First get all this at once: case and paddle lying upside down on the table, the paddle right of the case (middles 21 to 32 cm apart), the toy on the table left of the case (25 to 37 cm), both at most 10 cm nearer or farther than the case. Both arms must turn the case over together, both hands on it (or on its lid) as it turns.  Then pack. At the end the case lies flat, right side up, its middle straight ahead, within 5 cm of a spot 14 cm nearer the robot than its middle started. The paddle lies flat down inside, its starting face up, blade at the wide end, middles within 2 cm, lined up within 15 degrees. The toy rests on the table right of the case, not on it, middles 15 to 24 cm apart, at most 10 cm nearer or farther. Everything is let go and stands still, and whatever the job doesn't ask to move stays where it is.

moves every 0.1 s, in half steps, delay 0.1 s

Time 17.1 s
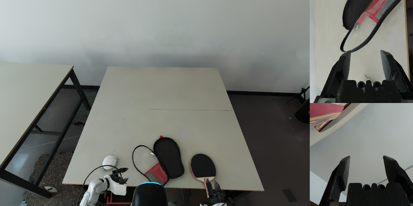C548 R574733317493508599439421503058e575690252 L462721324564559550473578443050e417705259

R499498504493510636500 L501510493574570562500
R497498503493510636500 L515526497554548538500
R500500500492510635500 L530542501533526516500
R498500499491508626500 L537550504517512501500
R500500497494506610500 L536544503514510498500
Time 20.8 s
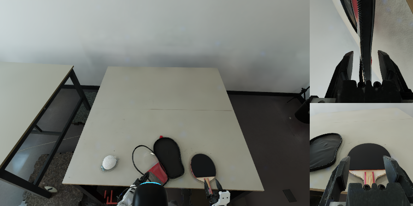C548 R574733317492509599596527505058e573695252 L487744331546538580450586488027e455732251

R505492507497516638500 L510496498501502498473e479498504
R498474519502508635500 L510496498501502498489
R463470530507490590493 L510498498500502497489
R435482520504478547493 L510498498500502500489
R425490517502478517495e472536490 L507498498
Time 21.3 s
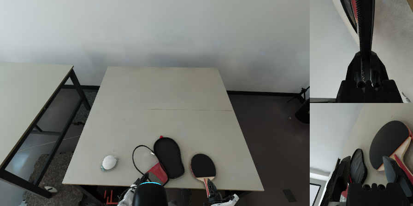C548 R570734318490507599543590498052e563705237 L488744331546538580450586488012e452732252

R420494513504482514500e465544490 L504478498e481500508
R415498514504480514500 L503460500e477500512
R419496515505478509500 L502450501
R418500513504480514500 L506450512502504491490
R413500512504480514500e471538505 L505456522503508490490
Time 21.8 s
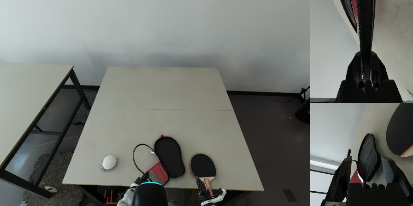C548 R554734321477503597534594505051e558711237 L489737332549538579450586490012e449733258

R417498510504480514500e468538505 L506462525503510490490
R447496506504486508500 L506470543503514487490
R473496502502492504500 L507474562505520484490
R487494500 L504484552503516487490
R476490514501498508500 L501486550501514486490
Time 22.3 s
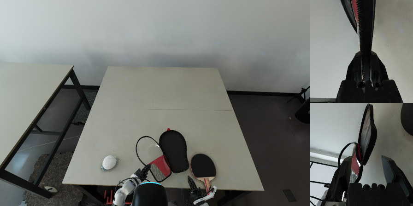C548 R546735323471502596529595507051e554717239 L492730342561530573456590499012e445733271

R466488524498498512500 L502484548503514484490
R459484529499498514500e474532513 L501480552504516485490
R468486521500498513500e472528509 L500486538502510488490
R472486519501498511500 L495490522501504493490
R476486517501498506500 L493492512
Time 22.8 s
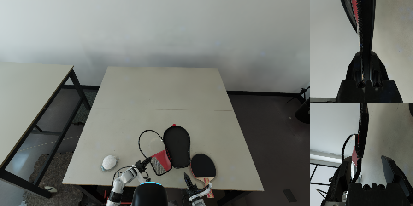C548 R541735327470502595522597505051e551720241 L493729349569526567462593504012e443732279

R475486516502500507500 L492490509
R474486513502498507500 L492488509
R478486511502498507500 L494486508
R480484512502498507500 L494488508
R480484512504500508500e475518508 L495490506
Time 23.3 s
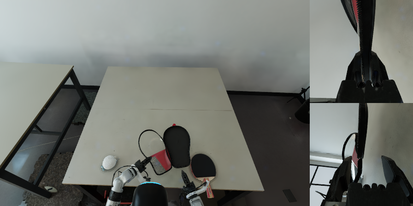C548 R537735330470503596519598503051e549723243 L493728349569524568463593504012e443732280

R481484511504500508500e474518507 L496494505
R485486506 L497498503
R490486502
R493486502
R493484502
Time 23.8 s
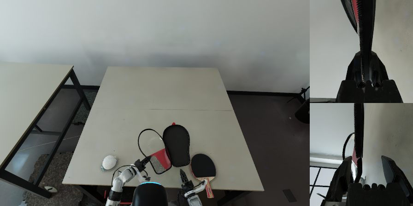C548 R536735331471502596516599502051e547725243 L492728350569524568464593504012e443732280

R493484502
R494488501
R497494500
hold
hold
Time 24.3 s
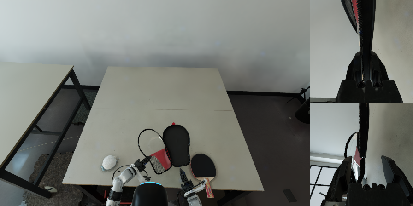C548 R535733332470500595516599505051e547726245 L492728350569524568464593504012e443732280

hold
R494496521
R487494536
R488500537
R490508528
R493508525
R491506524
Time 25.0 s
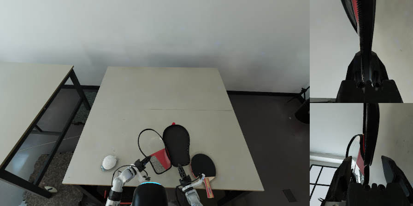C548 R533731338470499595516598506051e546728250 L492728350569524568464593504012e443732280

R492506519e484514520
R492506517e481512518
R495506516
R496506515497500497489
R495506516497500500489
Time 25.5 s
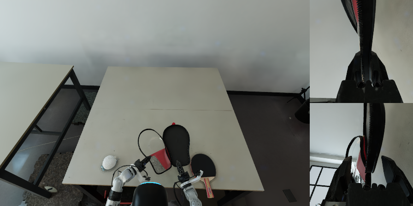C548 R531731342470500595516599506047e544730254 L492728350569524568464593504012e443732280

R497506510497500500460
R498506506497500500460
R497506500497500500473
R494502501500498500488
R494500501500498500487
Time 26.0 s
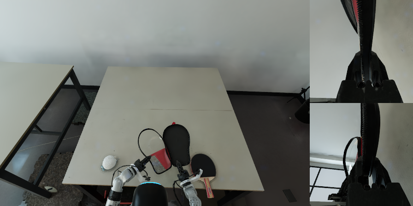C548 R531732344471501596517598504014e544731255 L492727350569523568464593505012e443732280

R494502501500498500487
R494500501
R497500500
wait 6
R497480500506500487490 L498486499502500494490
R497462500510500472490 L495472496503498490490
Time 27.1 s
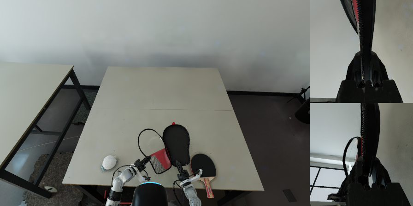C548 R531731344471501596521598505014e545731255 L492727350569523569465593505012e443732280

R497448500514500460490 L495464496504498485490
R497446500514500457490 L498466496504498485490
R500446500514500457490 L500468497503498484490
R500446500514502457490 L500468497504498483490
R500448500514502457490 L503468497504498483490
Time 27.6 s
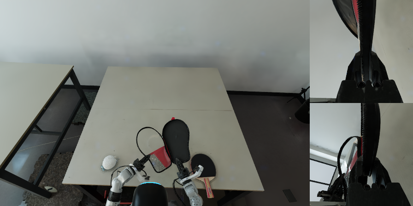C548 R530720344470501595546587514014e549730257 L491721349570516570472596506012e444732280

R501446498514502457490 L503468497504498483490
R501446498515502456490 L504468498504498483490
R501446498514502457490 L504468498504498483490
R501466498521502435490 L513494500502496478490
R503482500529502413490 L518518499502496476490
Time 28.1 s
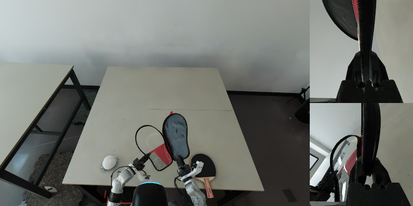C548 R529709344470501595577559524014e556726261 L492717349569505572485599508012e447733278

R503496500534500397490 L526536503500496474490
R503498500535500392490 L531536507500498474490
R503498500535500392490 L534532509499498476490
R501498498537500394490 L534528512499498476490
R501496498537500394490 L533522513499500476490
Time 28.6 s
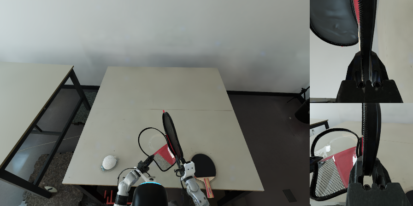C548 R529709344470502595593479530014e565719263 L499724350569494572503600506012e453735276

R498496499537498394490e547444515 L533518516500500474490
R498494499538498392490e545440521 L532510518500502474490
R497494497537498394490 L531506519500502474490
R497494497538498395490 L527500521502502476490
R497494497538498395490 L524498522502502476490
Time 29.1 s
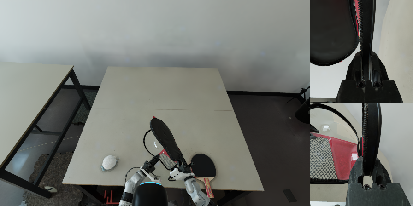C548 R529710344470502595552417518014e572709266 L506726352570482569520598506012e456735278

R497496495526496426490 L497514507498504496531
R497496495517496457490 L468532495496506515531
R500490497513498477490 L452540480494510526524
R505484504516500480490 L460534470494514526505
R505484504516500480490 L472524477496510515500
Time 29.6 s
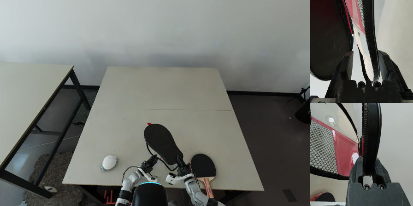C548 R528712343468505594516402511014e575703270 L499734351575493566508600501042e453734281

R505482504516500480490 L484514487499504504500
R494488498516498480490 L523510506499502502500
R482494493517494483490 L551512523497500503500
R481494492513494490490e494520495 L551510523
R476496488512492492490e492524494 L555514524497502507500
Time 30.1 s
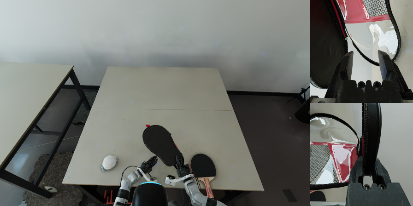C548 R525713341465505594506400507014e575703271 L505736353576495565506600501042e454734283

R474496487514492488490 L564516526495502509500
R479492491514494488490 L556512522498502506500
R480496489512494489490 L553516520497502507500
R480498489510494490490 L551512520498502506500
R474504487508490491490 L555514521497500507500
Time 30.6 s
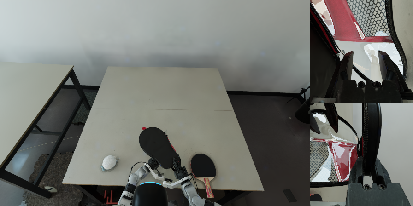C548 R522712339462500593499400499014e573707270 L515737360576499565502600499042e460732290

R479508488502492494490 L539514509498502506500
R482514491499494494490e493516489 L537510504498504506500
R486514492499494494490e492518488 L535504505
R485518490498494493490 L537502509
R489518494498496490490 L532502505500502503500
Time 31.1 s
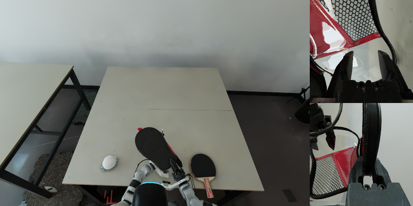C548 R518712337458497591497400496014e572709270 L521739362576502565499600497042e464730294

R494516495496498492490 L527500504
R497516497498500493490 L525498504
R500512497499500494490 L525496504502502501500
R497498497507500495490 L525496504
R496490499510498498490 L522496502
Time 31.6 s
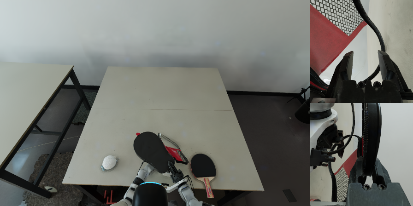C548 R516717336456505590493400502014e572710270 L525740363577504564498600496042e467728296

R497490500510498498490 L516496500
R500488503508500499490 L511494499
R499486502508500499490 L510492498
R500486500508500499490 L510492498
R500486500508500499490 L510490498
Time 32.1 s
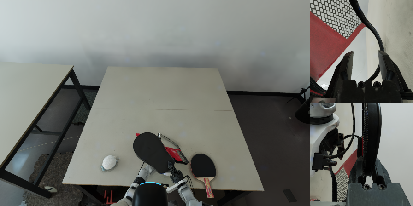C548 R516717336456504590492400501014e571711269 L526741363577504564498600496042e468727297

R502488501507500501490 L508494499
R502490501 L506496499
R502494501 L503498500
hold
hold
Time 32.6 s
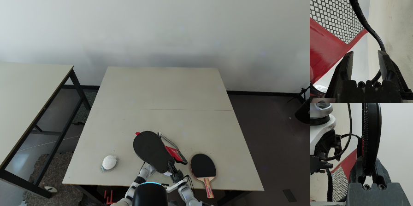C548 R516716336457501590492400498014e571711269 L527740363577504564497600497042e468728297

hold
hold
R500502500 L473498486
R501504498 L446498475
R503506497 L429492466
R503508497 L429484466
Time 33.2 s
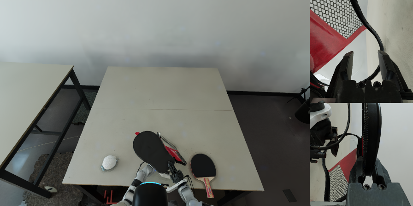C548 R516716336456501590493400497014e571711269 L518741359577505564496600497042e462731291

R504508498 L428486465
R504508498 L428486465
R504510495 L425488465
R505510497 L425488465
R504508498 L425490465
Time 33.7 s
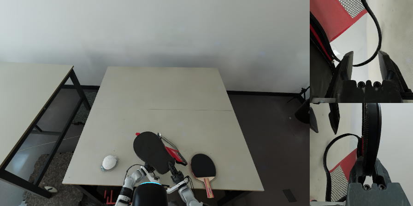C548 R517717335456500590493400497014e572710268 L504740352577504564497600497042e452734282

R504508498e497504488 L422492466
R504508498e497506485 L421492465
R504508498 L421492465
R508524493504498495490 L428472465492500501523
R516546487505496494490 L434456467482500503523
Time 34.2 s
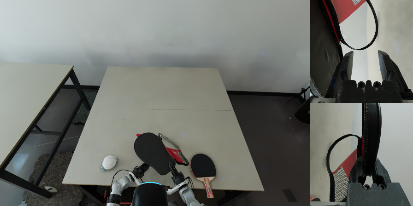C548 R518718334456500590493400497014e572710265 L488739344577506563496600495051e441732274

R518552484503494493490 L446450472482500503513
R518558484502494491490 L447448470480500502500
R518568481499494492490 L443442469480498502500
R518574481496496489490 L446438475483498499500
R520568478499496492490 L446446472480498502500
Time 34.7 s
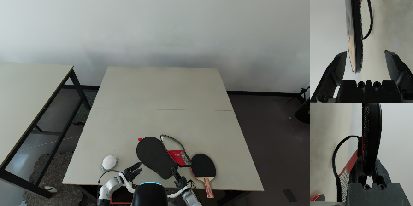C548 R523731331453499588486401491014e572710263 L476728337578520560491597479064e431725267

R519560479503494493490 L443450469478498502500
R518560481501494493490 L446452472480498502500
R510552488502496494490 L466466485458488476500e465454480
R503546493503498497490 L481482495434478452500e479470481
R498544496505500497490 L489494501415472437500
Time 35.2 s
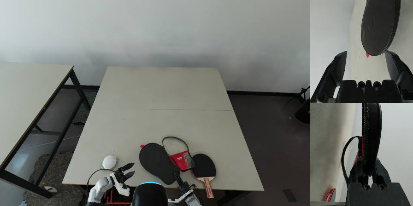C548 R525740329450497587483402487014e570712262 L469722333577527557502589455064e424718264

R499546494505500497490 L492500501409470432500
R499538494492500494533 L493502499407470433500
R501530496480500489533 L493504497406472432500
R500522497472500487525 L493504497439482458500
R497520497470500489507 L491504498469490481500
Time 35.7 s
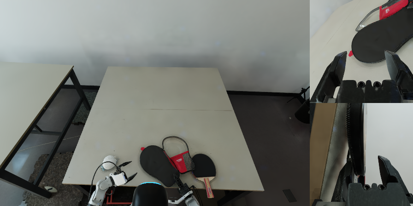C548 R525746328450504587478403491045e569714262 L469722333579524556547534419064e422716262

R498516496479500494500 L490502500491496498500
R498510496488500498500 L489500501
R508508481494500501500 L489500501
R515508468 L489500501
R519506464 L492502501
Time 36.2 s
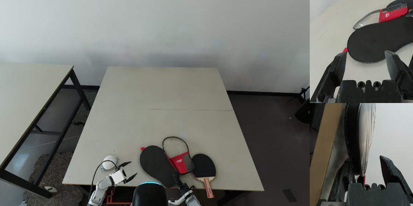C548 R527747325450512585475403499046e571711262 L468722333579525556549531418064e422715261

R512502479 L494502501
R511502483
R511504483
R512506482
R511504483
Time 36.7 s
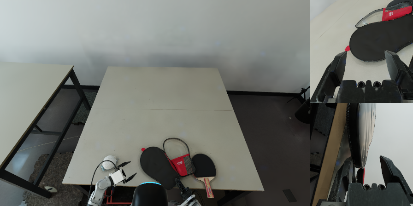C548 R528747321449512585475403498046e572708259 L468722333578526557549531418064e422715261

R511504483
R511506483
R511506486
R509506489
R508506493
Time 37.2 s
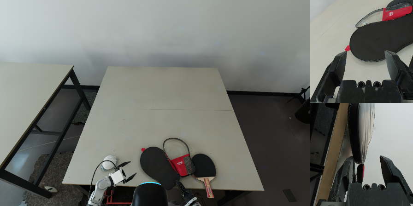C548 R530747319449511585475403498046e572707258 L468722333578526557549531418064e422715261

R505508497
R505508497
R504508495
R504508495
R503508497
R503506497
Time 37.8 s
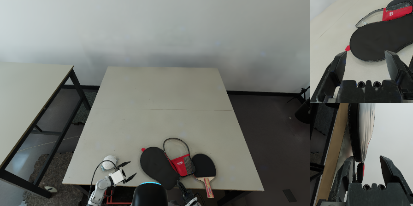C548 R530747319450511586475403498046e572707258 L468722333578526557549531418064e422715261

R501506496
R500504497
hold
hold
hold
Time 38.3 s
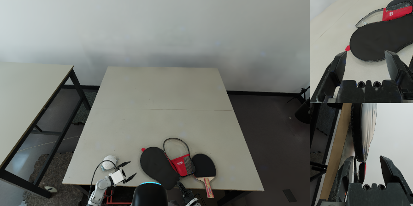C548 R530748318450513586475403500046e572707258 L468722333578526557549531418064e422715261

hold
R490500512
R483500525
R477498532
R475498531
R481500521509500505460
R488500508519500508460
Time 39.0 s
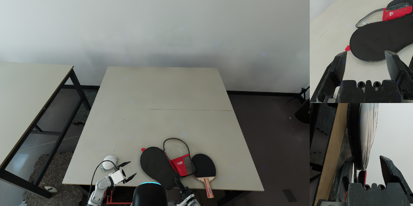C548 R526748324451510587477403498025e570712260 L468722333578526557549531418064e422715261

R497500500525498510468
R500500500527498508483
R500502500516498505484
R498502499509498502485
R493470502503498500486
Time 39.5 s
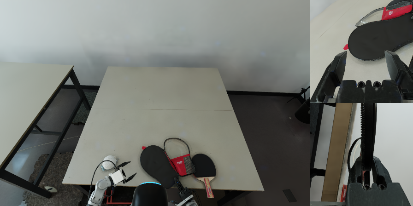C548 R527748324451496587481403485015e568715260 L468722333578526557549531418064e422715261

R488438508502498501486
R487436507
R486428514499500507490 L500500500525508517500
R483420517497500510490 L500500500548514536500
R484416520497500510490 L501502498556516542500
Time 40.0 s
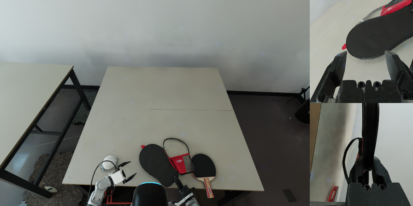C548 R524737325450499586482402488014e571710260 L467722333578526557543544421064e422715261

R481414521497500513490 L503500500557518544500
R481412523496500515490 L503500500559520545500
R481410523495500516490 L503500500558520546500
R480406522495500516490 L501502498561520546500
R480406522495500516490 L500500500562518547500
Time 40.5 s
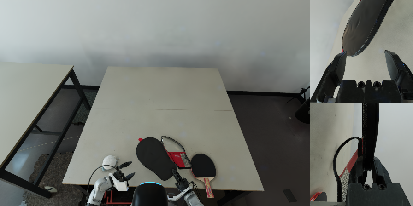C548 R521722330451502587491400497014e574703263 L468722333577527557511583445064e423717263

R479408519495498516490 L500500500561518546500
R497420523495502516490 L500500500539512529500
R513432526495506516490e503490503 L500500500517506514500
R533460529497512513490e500496490 L528510507507500503500
R546478526503514512490 L557518512507498503500
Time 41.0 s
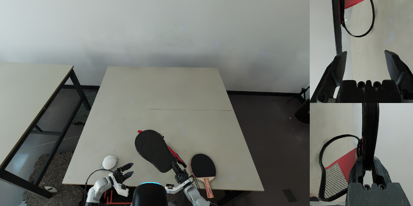C548 R522709335454504589502400506014e576699265 L469723333576528558489594468064e425719264

R547492525504514508490 L570522512507498503500
R548498523501514508490 L572526512505498507500
R546502522498514509490 L577530513505498507500
R543506519495512509490 L575528512505500507500
R533508516490510515490 L575530509505500507500
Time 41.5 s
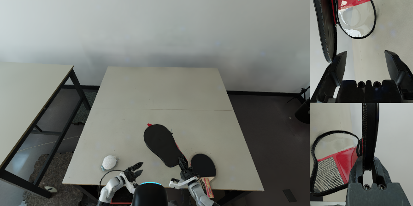C548 R532709339464500593510401504014e576699262 L484728336574528561487595473064e433727268

R523508513485506519490 L578530509505500507500
R517510511482504522490 L577526510505500507500
R515514510480504522490e496514492 L579526510505502507500
R514518508477504522490e493518492 L577528510505502507500
R512522507477504520490 L573526508506502505500
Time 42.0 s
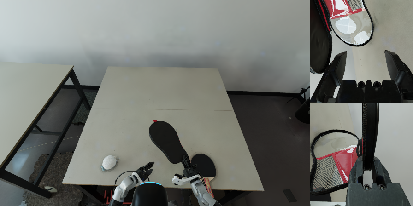C548 R536709342469501595528405511014e575700261 L500735339572530563482595475064e444733272

R507522503480500512490 L552516503505502504500
R506524502481500511490 L546510501506502502500
R504524501481500511490 L544506502
R506526499480500509490 L547504502504502501500
R504526498481500508490 L541504500
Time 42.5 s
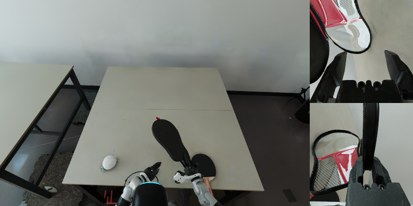C548 R538709343470503595536408514014e575702261 L507739341571531564479595477064e450735273

R503526497479498507490 L535500498
R501526498482498506490 L532498498506502499500
R507500503496502505490 L531496499506502499500
R507486508503502505490 L531494499506504499500
R505484507503502505490 L530494498504504498500
